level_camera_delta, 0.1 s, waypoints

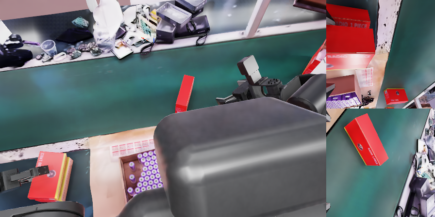R 227 700 464, -46 71 53, 76 1 65, 107. L -389 758 189, 70 58 42, 64 -77 1, 84. Camera 852, 0 87 49, 100 0 0

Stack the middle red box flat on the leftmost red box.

R499500501500498500500 L488503502500500500501
